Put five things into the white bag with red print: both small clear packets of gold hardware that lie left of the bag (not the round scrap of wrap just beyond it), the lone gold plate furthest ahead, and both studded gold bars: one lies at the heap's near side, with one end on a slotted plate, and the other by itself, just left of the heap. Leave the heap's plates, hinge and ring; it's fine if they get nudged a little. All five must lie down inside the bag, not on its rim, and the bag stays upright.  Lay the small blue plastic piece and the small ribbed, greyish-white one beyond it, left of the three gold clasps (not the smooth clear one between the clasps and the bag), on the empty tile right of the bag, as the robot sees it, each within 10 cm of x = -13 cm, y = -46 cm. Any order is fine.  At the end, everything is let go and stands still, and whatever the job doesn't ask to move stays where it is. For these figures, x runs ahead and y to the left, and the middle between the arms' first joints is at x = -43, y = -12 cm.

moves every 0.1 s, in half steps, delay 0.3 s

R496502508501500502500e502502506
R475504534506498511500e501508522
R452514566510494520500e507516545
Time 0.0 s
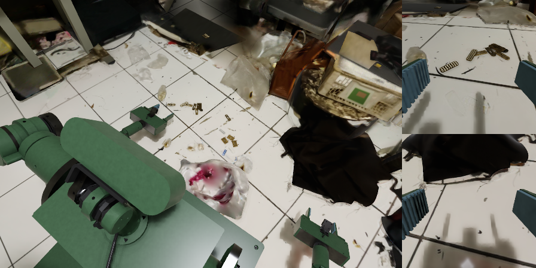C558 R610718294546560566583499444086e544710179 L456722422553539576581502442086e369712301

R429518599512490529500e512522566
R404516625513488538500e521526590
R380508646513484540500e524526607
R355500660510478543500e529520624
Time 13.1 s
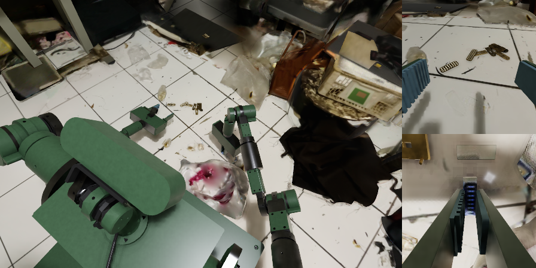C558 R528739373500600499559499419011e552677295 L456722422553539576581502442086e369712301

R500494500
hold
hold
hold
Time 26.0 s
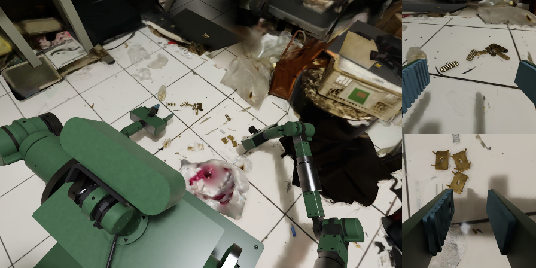C558 R549730386464586535581510558033e591680279 L456722422553539576581502442086e369712301

R430498546509488498500e441480538
R447498533507490500500e457486525
R471500517504494499500e475492514
R488498507e491496504
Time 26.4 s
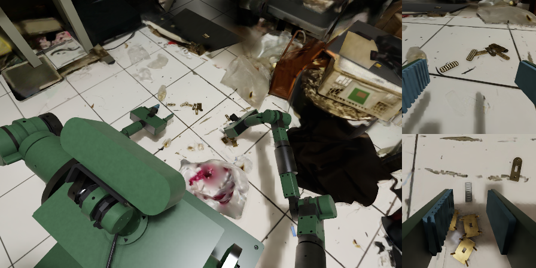C558 R533729401460583538574504568033e576676291 L456722422553539576581502442086e369712301

hold
hold
hold
hold
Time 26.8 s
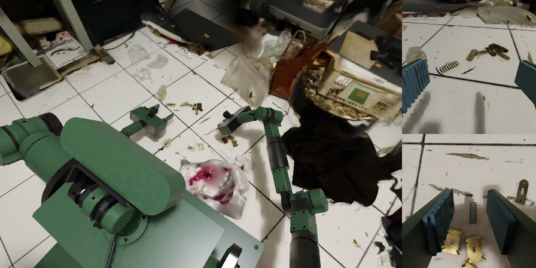C558 R525728405459582540570501571033e570674295 L456722422553539576581502442086e369712301

R501524504e490504500
R502568506500502500500e474512499
R501576504e473514498
R498536501e486506498
R497508500
hold
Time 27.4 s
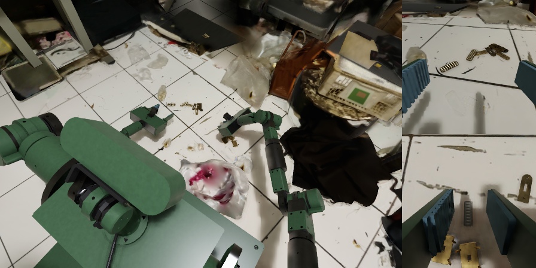C558 R526736407459582541571500570033e568675295 L456722422553539576581502442086e369712301

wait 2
R500502500
R497506500
R496508501
R497508500
R498506501
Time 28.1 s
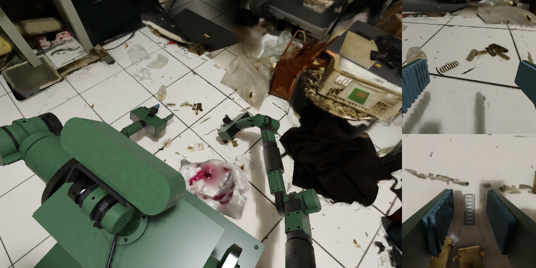C558 R526740406460582540571501570033e566676294 L456722422553539576581502442086e369712301

R498508501
R497506500
R497506500
R498508501
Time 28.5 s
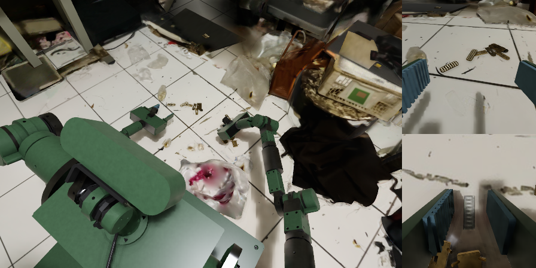C558 R526741407460582540571500570033e565676295 L456722422553539576581502442086e369712301

R500506500
R500500500500502500476
R500500500500502500476e490506497
R499502498500500500490e490504497
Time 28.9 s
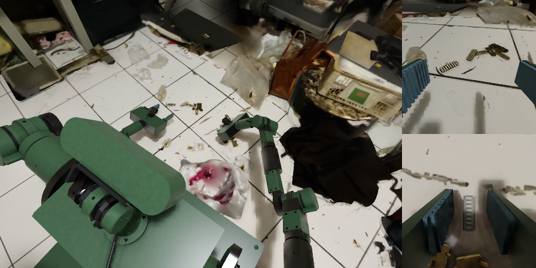C558 R525743407460582540571500570033e564676295 L456722422553539576581502442086e369712301

hold
hold
hold
hold
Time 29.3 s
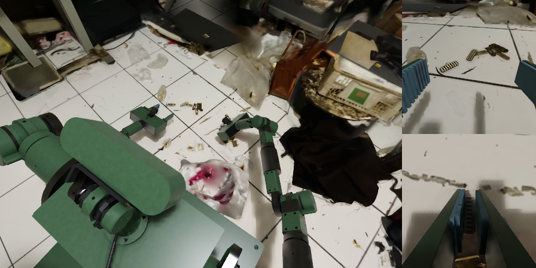C558 R525742407460582541572500569010e563677294 L456722422553539576581502442086e369712301

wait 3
R500496500
R500494500
R500488500
R500482500
R501488502
hold
hold
